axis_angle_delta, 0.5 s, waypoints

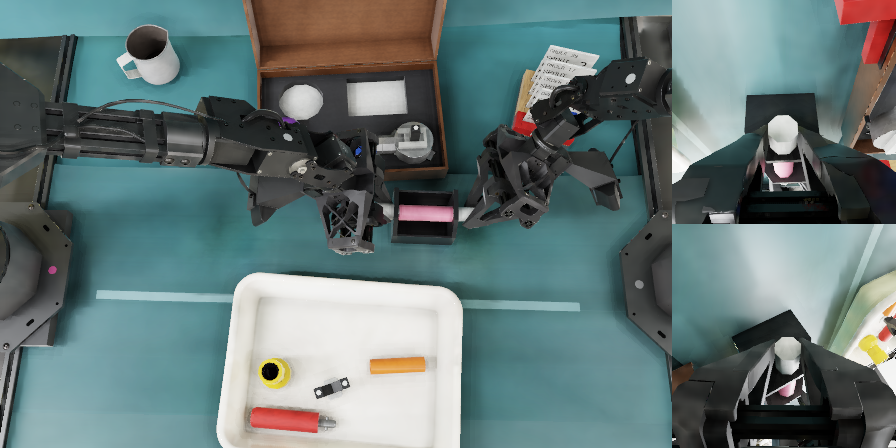R 89 -172 47, -42 50 -75, -87 2 50, 17. L 92 -51 48, -1 -48 -88, 100 -5 2, 19. Camera -159 -11 792, 30 3 -95, 2 -100 -2

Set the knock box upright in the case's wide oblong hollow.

right position: 0.3 0.0 0.2; rotation: 0.35 -0.05 -0.94 0.7; gripper: 3.1
left position: 0.1 0.0 0.4; rotation: -0.95 -0.18 0.27 0.5; gripper: 3.2
